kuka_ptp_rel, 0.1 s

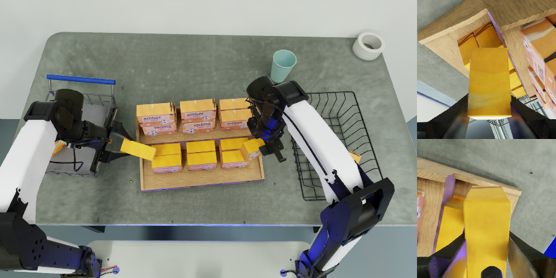R joints 25 104 99 -83 0 92, 317 -161 163, 0 1 -100, -93 -38 0, 33. L joints 0 89 76 -70 39 -69, 298 195 177, 8 -63 -77, 92 -26 31, 33. Camera -10 1 883, 43 -2 -90, 0 -100 3

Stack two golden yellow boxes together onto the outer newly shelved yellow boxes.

R: PTP_REL {A1 1.12, A2 0.85, A3 0.98, A4 -0.03, A5 -0.21, A6 3.39}
R: GRIP(19.4)
L: PTP_REL {A1 -1.06, A2 -0.17, A3 -1.44, A4 2.04, A5 1.02, A6 -5.13}
L: GRIP(19.2)
